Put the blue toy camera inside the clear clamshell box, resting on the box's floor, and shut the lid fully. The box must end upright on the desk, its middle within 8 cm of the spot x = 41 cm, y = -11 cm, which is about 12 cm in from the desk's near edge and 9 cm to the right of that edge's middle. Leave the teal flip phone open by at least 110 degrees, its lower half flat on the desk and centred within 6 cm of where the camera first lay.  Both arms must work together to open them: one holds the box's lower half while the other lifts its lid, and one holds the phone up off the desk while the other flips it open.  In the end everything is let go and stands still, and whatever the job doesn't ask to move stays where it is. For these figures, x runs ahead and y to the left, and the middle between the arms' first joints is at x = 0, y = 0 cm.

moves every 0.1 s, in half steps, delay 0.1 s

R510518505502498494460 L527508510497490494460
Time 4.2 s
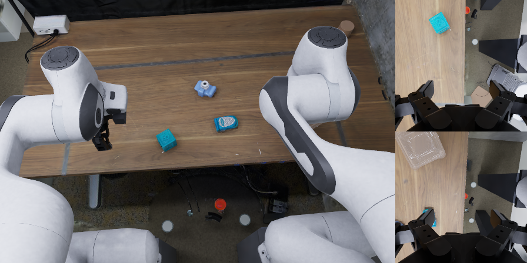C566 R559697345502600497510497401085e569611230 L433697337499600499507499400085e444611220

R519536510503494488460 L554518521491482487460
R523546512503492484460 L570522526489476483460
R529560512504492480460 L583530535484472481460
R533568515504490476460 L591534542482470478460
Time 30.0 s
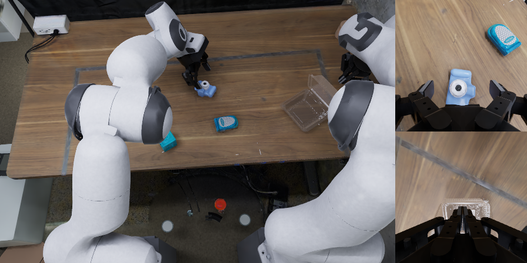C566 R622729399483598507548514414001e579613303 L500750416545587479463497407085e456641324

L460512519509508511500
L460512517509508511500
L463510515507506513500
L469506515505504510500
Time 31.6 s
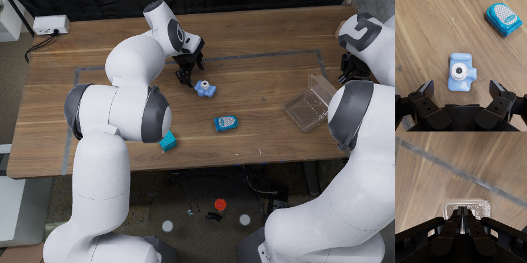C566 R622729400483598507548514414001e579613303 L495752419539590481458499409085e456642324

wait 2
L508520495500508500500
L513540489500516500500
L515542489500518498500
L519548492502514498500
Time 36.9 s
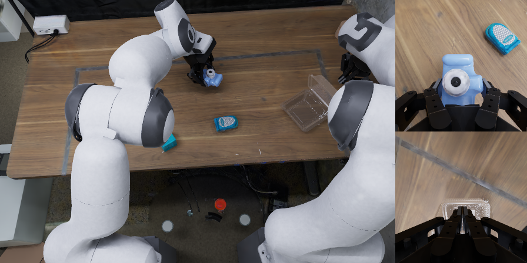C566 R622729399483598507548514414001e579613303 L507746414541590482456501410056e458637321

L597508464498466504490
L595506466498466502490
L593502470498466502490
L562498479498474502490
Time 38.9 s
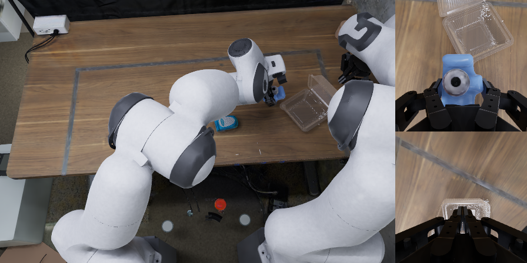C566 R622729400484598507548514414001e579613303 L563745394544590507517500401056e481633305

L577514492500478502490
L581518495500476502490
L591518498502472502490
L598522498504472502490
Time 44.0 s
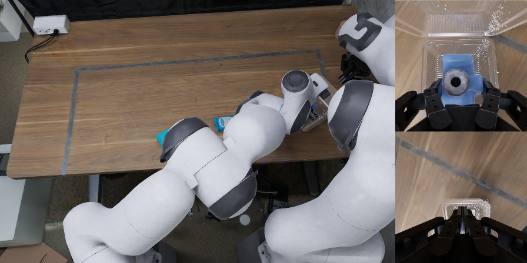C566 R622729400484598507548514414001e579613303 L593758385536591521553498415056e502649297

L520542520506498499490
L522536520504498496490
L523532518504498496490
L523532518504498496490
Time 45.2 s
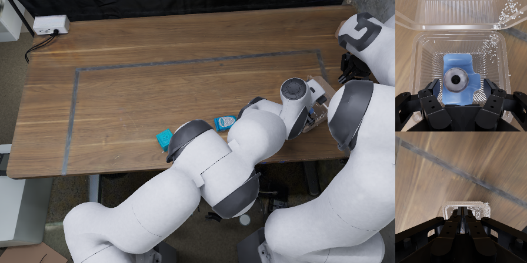C566 R622729400484598507548514414001e579613303 L594765386535591522554500416066e505654298

L517514515
L515514513
L511512511
L509508507
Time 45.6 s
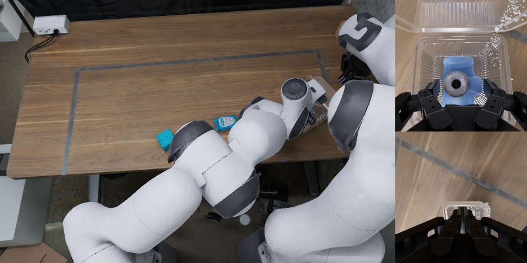C566 R622729400484598507548514414001e579613303 L595766387536591523554500416067e505656299

L506502502
L504496500
L500494498
L498494496
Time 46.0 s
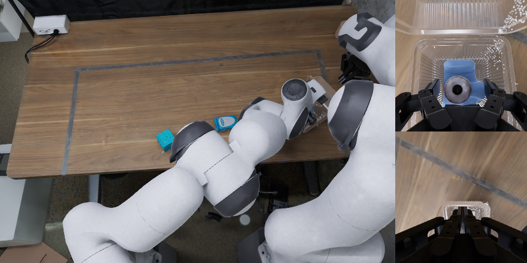C566 R622729400484598507548514414001e579613303 L596767388536590524554500416067e506658300

L496496496
L496496496
L496496496
L496496496
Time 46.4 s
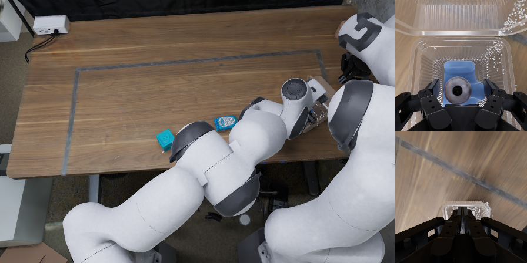C566 R622729400484598507548514414001e579613303 L596767388537590524554500416067e506658300

L496496496
L496496496
L496496496
L496498496
L496498496
L496500496
L494500496
L496500496
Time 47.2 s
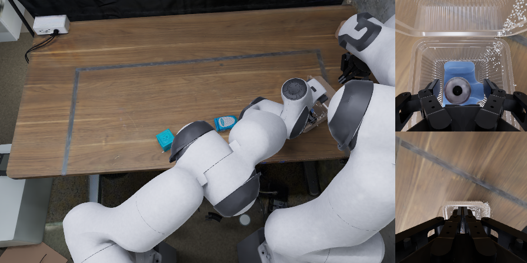C566 R622729400484598507548514414001e579613303 L596767388537590523554500416067e505658299

L496500496
hold
hold
hold
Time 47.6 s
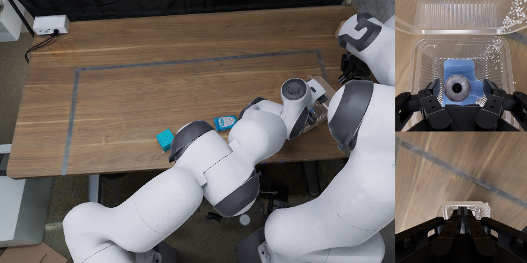C566 R622729400484598507548514414001e579613303 L596767387536590523554500416067e505657299

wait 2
L496472498
L492442495
L489426493
L477412490
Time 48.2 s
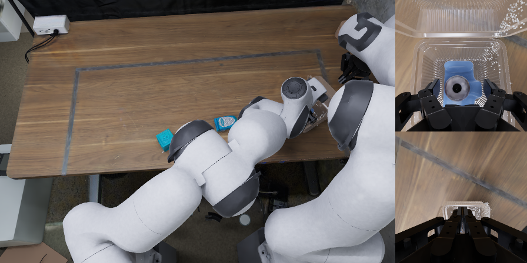C566 R622729400484598507548514414001e579613303 L596763387537590523554500416067e504655299

L463408489
L459424491
L438440493500504504500
L422452498500508506500
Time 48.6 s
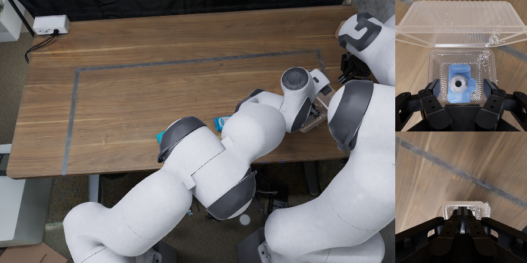C566 R622729400484598507548514414001e579613303 L593748386539589523553499415067e500643296

L408460500500512506500
L426472502500508504500
R484504495500496500499 L424468500498508502500
R467506491500492500499 L424466498498510502500
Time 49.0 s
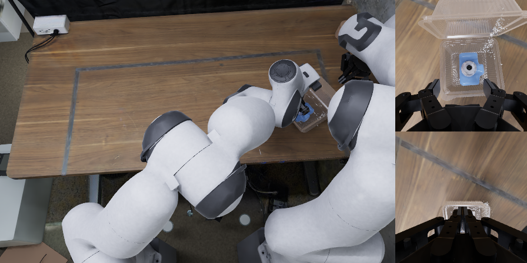C566 R622729400484598507548514414001e579613303 L582744387537590522550501413067e494636295

R449510488500490500499 L418462499498512502500
R449510486500490500499 L434468499498508500500
R442514477500492498499 L430464500498508500500
R441518467500494498499 L426462500498508500500
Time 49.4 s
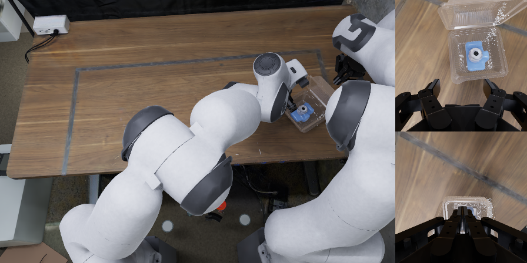C566 R616732399483598504552512416001e578613303 L570738387538590520545501411067e486628295

R435520460500496496499 L418460499498510502500
R445512465 L434468500498508500500
R443516461505500492499 L430464502498508500500
R443520459505502490499 L428462502498510500500
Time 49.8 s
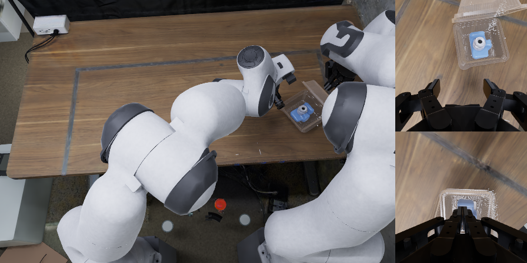C566 R609736396484599501555510417001e576613302 L560733388538591518540501408067e479622293

R438528455505504488499 L419460503498510500500
R445520459505504490499 L436466503498508500500
R451520464505502490499 L431464504498508500500
R459520466505502490499 L428462502498508500500
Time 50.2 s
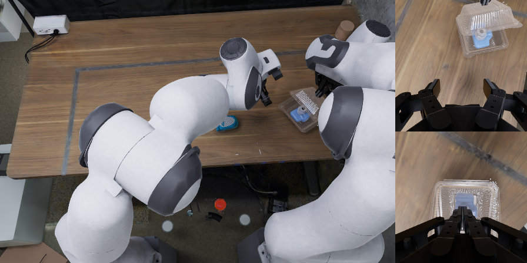C566 R603741392489599501555507417001e574612301 L550729388539591516536501407067e473618292

R460524469507502489499 L419460503498510500500
R466516473507502493499 L435466505498506500500
R470516475507502493499 L431464506498506500500
R474514480507502493499 L427462506500508500500
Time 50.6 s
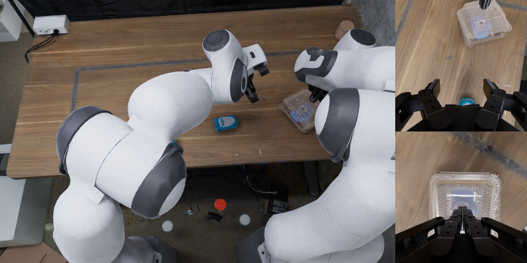C566 R599746389493600500555504417001e573611301 L539723388539591513531500405067e466614289

R477514482507504493499 L417460507500510502500
R479510484506504495499 L431466508500506502500
R481510486506502497499 L425464510500506502500
R485508489506502497499 L421462509500508502500
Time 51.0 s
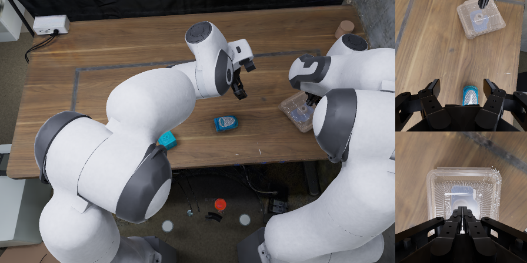C566 R597748388496600501555503416001e572611301 L530719388540591511527500404067e461611286

R487510489506502499499 L411460511500510504500
R489508491506502499499 L425468512500508504500
R489510493 L421466511500508504500
R487512493 L417464511501508506500
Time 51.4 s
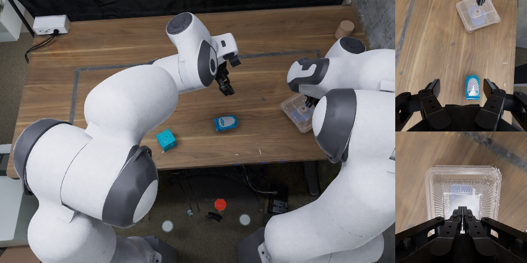C566 R597749387497600502555503416001e572611301 L519713389542591508521499402067e455609283

R486514495 L407462512501510506500
R488514495 L421468511501508508500
R488512495 L415466511501508508500
R490510497 L411466511501508508500
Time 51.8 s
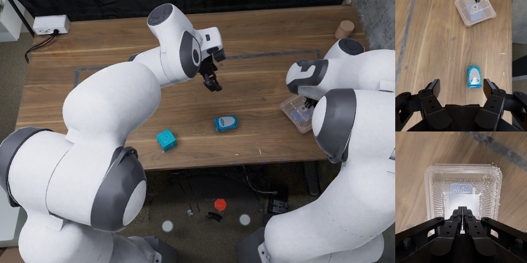C566 R597750387497600502555503417001e572611301 L508708389542590506516499401067e451607280

R490510497 L407464512499510508500
R490510497 L417470511499508508500
R490510497 L423472514499506508500
R490508495 L433474514501504508500
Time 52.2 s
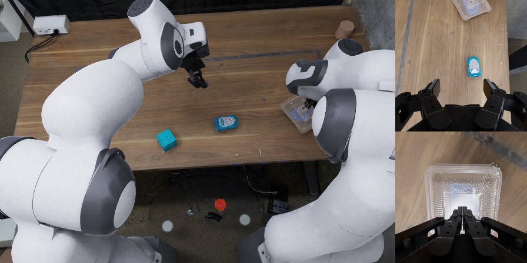C566 R596750387497600503555504417001e572611301 L498703389543590504512499401067e448606277

R491508493 L441478515501504510500
R493508491 L444480517501504510500
R493508491 L450482518499504510500
R493508491 L454484518499502508500
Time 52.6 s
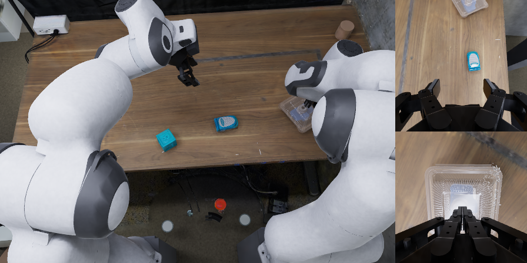C566 R596750387498600504555505416001e572611301 L493701389542591503509499400067e446605276

R493508491 L456486518499502508500
R493508491 L458486521501502508500
R493508491 L458486519501502510500
R493508489 L458486519501502510500
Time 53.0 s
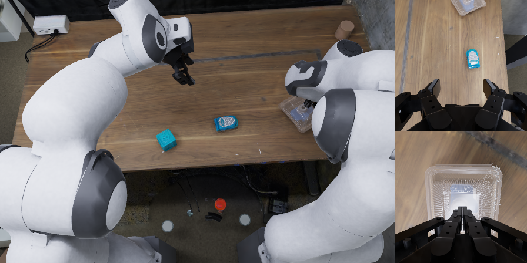C566 R596750387498600504555505416001e572611301 L490700389543590503507499400067e445605275

R493508489 L462488519499500510500
R493508489 L466490517499500508500
R493508489 L470492518499500508500
R493508489 L472494518499498508500
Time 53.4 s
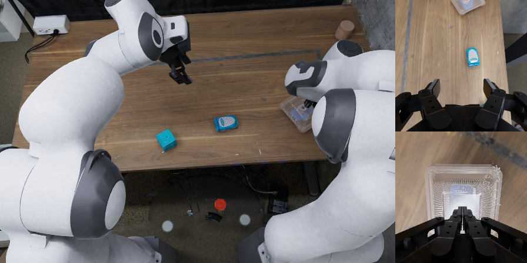C566 R596750387498600504555505416001e572611301 L488699389542591502506499400067e445605275

R493508489 L474494518499498508500
R493508489 L476494518501498508500
R493508489 L479496516499498508500
R493508489 L487498513500498506500
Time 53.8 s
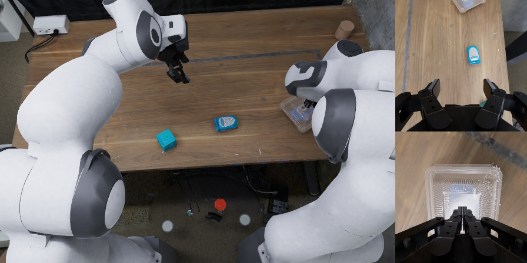C566 R596750387498600504555505416001e572611301 L486698390541591503506500400067e444605275

R493508489 L495502510
R493508489 L501506508
R493508489 L504508504
R493508489 L504508504
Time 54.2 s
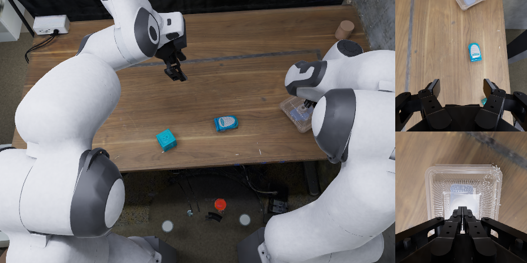C566 R596750387498600504555505416001e572611301 L485697391539592503507500400067e444605275

R493508489 L504506504
R493508489 L504504502
R493508489 L504500502
R493508489
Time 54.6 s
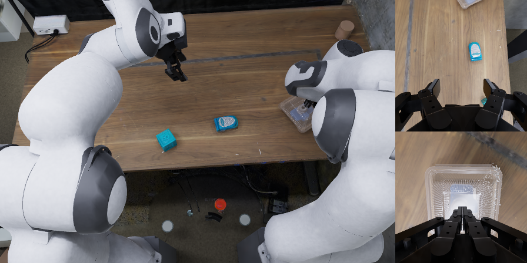C566 R596750387498600504555505416001e572611301 L485698391539592502507500400067e445606276

R493508489 L504498498
R493508489
R493508489
R493508489
R493508489
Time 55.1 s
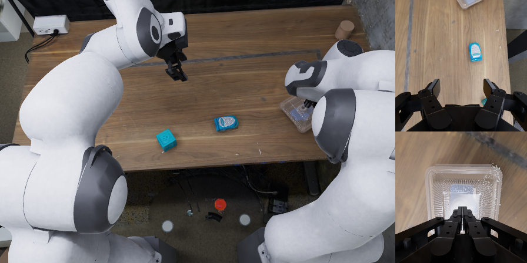C566 R596750387498600504555505416001e572611301 L485698391539592502507500400067e445606276

R493508489
R493490489
R493472489
R483450489498502504540
R475428488495502508540
R447434484491506517540
R423446484488510527540
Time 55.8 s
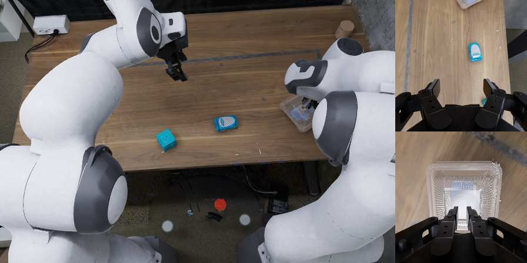C566 R594747386495600502553504415027e571610299 L485698391539592502507500400067e445606276

R421464487488510529540
R412480491485510531529
R408488492485512533515
R416490495485510533500
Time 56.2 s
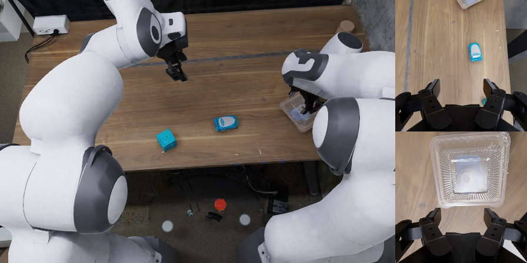C566 R581744384481598496547505412068e570609296 L485698391539592502507500400067e445606276

R414494499485510533500
R412498501485510535500
R419500505487508533500
R415502505485508535500
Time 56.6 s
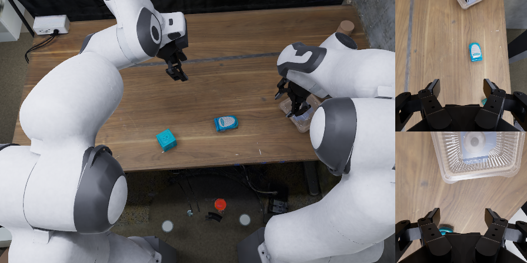C566 R569745382469595491540505409068e569610297 L485698392539592502507500400067e445606276

R411502507485508537500
R419500507487508535500
R417504509487508539500
R413506507487510541500
